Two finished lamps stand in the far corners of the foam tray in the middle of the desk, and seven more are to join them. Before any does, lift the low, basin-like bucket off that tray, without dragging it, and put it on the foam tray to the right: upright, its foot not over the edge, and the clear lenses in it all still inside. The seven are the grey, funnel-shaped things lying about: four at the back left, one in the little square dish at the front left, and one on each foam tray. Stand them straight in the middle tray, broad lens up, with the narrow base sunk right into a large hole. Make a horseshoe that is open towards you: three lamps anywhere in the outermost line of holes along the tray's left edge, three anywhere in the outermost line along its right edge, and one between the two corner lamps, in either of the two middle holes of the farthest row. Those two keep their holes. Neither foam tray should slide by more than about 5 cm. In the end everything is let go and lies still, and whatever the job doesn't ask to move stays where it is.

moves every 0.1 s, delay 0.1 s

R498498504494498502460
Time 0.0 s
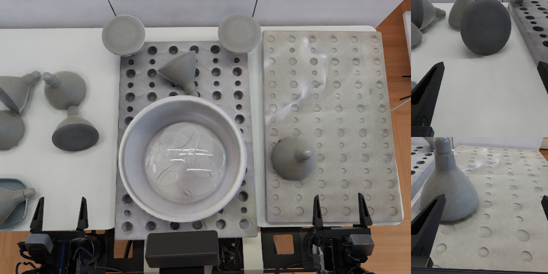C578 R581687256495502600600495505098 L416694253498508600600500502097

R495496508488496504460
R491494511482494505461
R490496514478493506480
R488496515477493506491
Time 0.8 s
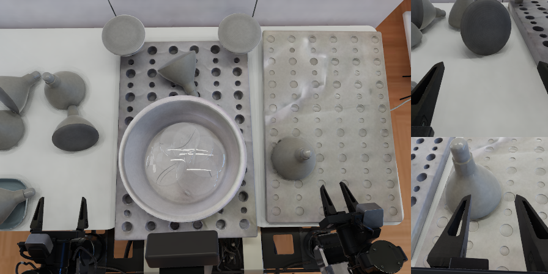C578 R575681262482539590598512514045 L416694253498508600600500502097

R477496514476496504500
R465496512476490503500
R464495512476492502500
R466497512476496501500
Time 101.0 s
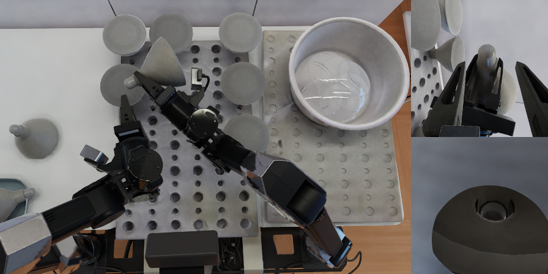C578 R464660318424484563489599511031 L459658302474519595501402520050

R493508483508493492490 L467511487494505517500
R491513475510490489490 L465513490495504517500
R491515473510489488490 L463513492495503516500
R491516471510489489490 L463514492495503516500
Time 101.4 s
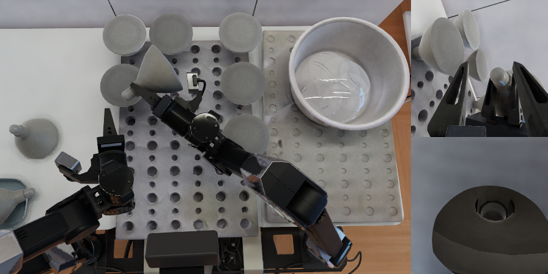C578 R462663312417485553497597523031 L448662297477522595527408528047

R491514471511489489490 L463513493495503516500
R491515470512489489490 L463513493495503516500
R491516470511488489490 L463513493495502516500
R491516470511488489490 L463513493496502516500
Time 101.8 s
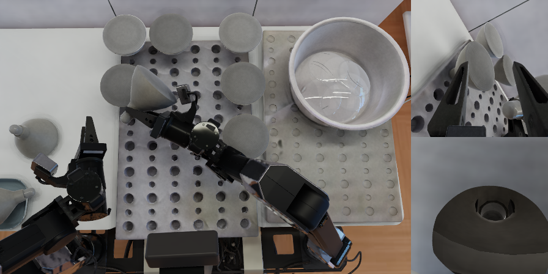C578 R459668301408491538507592539031 L435667294477524594550420533047

R492517470511489489490 L463514493496502517500
R492517470511489489490 L462515492496501517500
R492518469511488489490 L462515492495501517500
R492518469512488489490 L463514491495500517500
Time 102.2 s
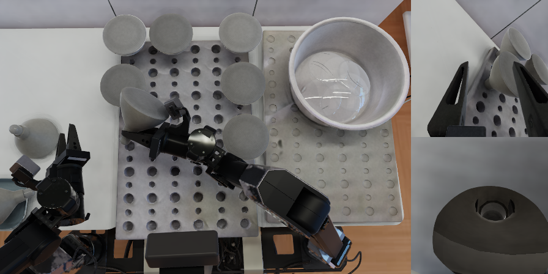C578 R456675289402499522512582556031 L422672291477525594570437534047

R492518469512488489490 L462514491496500517500
R492519468511488490490 L463514491496500518500
R493519467511487490490 L462515490495498518500
R493521467511487490490 L464515490495498518500
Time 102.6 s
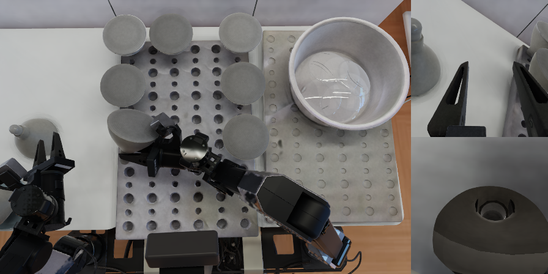C578 R454681278401510507512568572031 L410677287474526593585460535047

R493521467511488490490 L464515490495498518500
R493522467512488490490 L464515491495498518500
R493522467511487491490 L464514493495497518500
R495513478506492495490 L475510495497496510500
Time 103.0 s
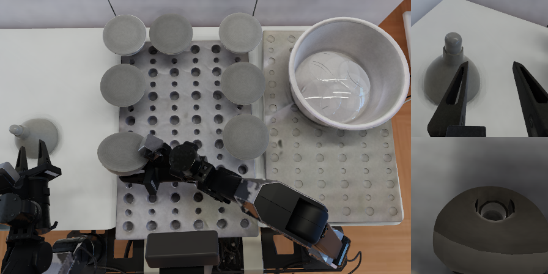C578 R452690266403523493507552585031 L398681284470524592593486534047

R496513483505494495490 L480510500496497507500
R497516484506493495490 L484508504497500507500
R496517484506493495490 L481509505497498507500
R497514488504495496490 L486509503497498504500
